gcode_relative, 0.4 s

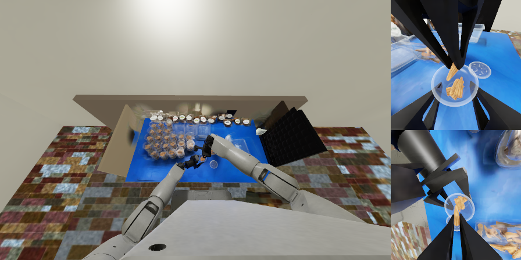R 428 -20 97, -29 20 -94, 95 -7 -30, 11. L 420 -5 43, 40 -85 -34, -90 -43 0, 55. Base. Camera 160 58 1001, 50 0 -86, 0 -100 0

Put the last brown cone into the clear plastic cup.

T1 G91 G1 X-4.4 Y-1.1 Z-16.2 A-0.4 B0.5 C-0.6 S19.6
T2 G91 G1 X0.0 Y0.0 Z0.0 A0.0 B0.0 C0.0 S53.4
